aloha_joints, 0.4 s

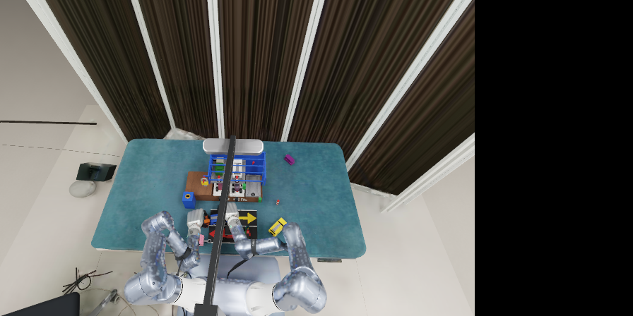R joints 65 -120 29 -82 -22 67 -54, 372 80 40, -17 69 -71, 97 24 0, 40, tips -23 94 112, -39 127 134, -34 77 77, -48 82 64, -65 80 58. L joints -68 -107 4 -104 3 101 16, 356 142 17, 12 -49 -86, 97 24 0, 16, tips -6 102 111, 12 113 144, 13 82 72, 32 78 72, 49 80 66. Camera -93 -35 1273, 56 3 -82, 5 -100 0
[-1.191, -1.863, 0.063, -1.808, 0.053, 1.766, 0.274, 0.15, -0.006, 0.102, 0.111, 0.012, 0.113, 0.144, 0.013, 0.082, 0.072, 0.032, 0.078, 0.072, 0.049, 0.080, 0.066, 1.132, -2.101, 0.502, -1.436, -0.378, 1.177, -0.945, 0.38, -0.023, 0.094, 0.112, -0.039, 0.127, 0.134, -0.034, 0.077, 0.077, -0.048, 0.082, 0.064, -0.065, 0.080, 0.058]

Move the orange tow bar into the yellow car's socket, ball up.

[-1.143, -1.825, 0.125, -1.845, 0.107, 1.771, 0.239, 0.03, -0.006, 0.102, 0.111, 0.012, 0.113, 0.144, 0.013, 0.082, 0.072, 0.032, 0.078, 0.072, 0.049, 0.080, 0.066, 1.132, -2.101, 0.503, -1.442, -0.375, 1.179, -0.950, 0.26, -0.023, 0.094, 0.112, -0.039, 0.127, 0.134, -0.034, 0.077, 0.077, -0.048, 0.082, 0.064, -0.065, 0.080, 0.058]
